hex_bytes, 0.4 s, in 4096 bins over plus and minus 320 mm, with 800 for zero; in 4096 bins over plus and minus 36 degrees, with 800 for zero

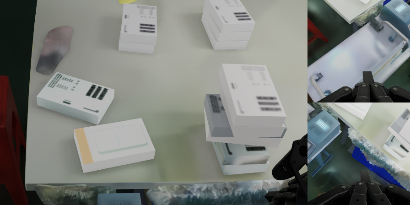R 273 595 408, -20 83 53, 69 -27 67, 0. L -365 612 329, 32 84 43, 83 -4 -55, 1. Camera 924, 8 69 72, 99 -11 0

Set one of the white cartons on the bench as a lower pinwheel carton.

9838BB93B8788405FEFFF800800800800800800FF4
